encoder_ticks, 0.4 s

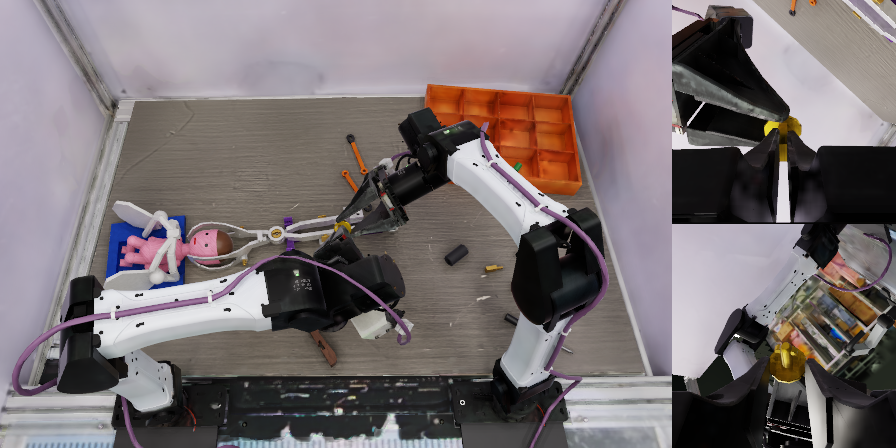R joints 23 103 87 -64 -67 56, 238 -21 254, -30 87 -38, -57 -48 -66, 28. L joints -78 90 83 -52 -41 81, 210 -14 262, 72 -24 -65, -28 75 -59, 6. Camera -162 -9 962, 49 1 -87, -1 -100 -2
2311,3218,3034,1323,1288,2680,28,1160,3068,2993,1452,1577,2972,6

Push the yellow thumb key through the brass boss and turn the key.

2311,3218,3034,1324,1288,2679,43,1160,3068,2993,1452,1580,2972,0
